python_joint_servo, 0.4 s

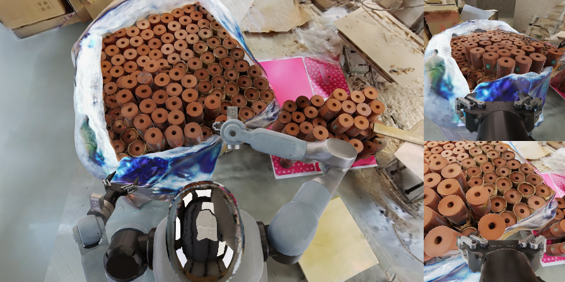R joints 8 47 -51 113 128 -15 81, 512 -121 558, 50 -3 -87, -6 -100 0, 101. L joints 107 -79 -73 -135 -16 34 42, 301 335 570, 79 -22 -58, -25 -97 2, 104. Camera 13 -11 1653, 36 -2 -93, -6 -100 0
right.servo_j([0.134, 0.823, -0.896, 1.976, 2.242, -0.265, 1.418])
right.gripper.move(0.101)
left.servo_j([1.870, -1.381, -1.270, -2.351, -0.286, 0.599, 0.735])
left.gripper.move(0.104)

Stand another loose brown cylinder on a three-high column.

right.servo_j([0.204, 0.848, -0.979, 1.965, 2.267, -0.213, 1.391])
right.gripper.move(0.102)
